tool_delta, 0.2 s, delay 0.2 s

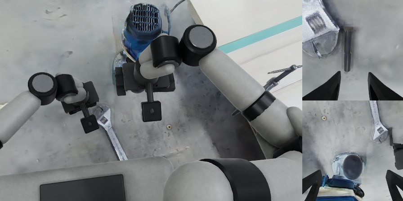R 63 705 263, 0 100 -2, -99 0 -13, 89. L -112 909 275, -3 100 -1, -91 -3 -41, 36. Camera 960, 11 94 31, 99 -12 0

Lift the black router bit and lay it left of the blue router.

R500500500500500500499 L501493501502500500501
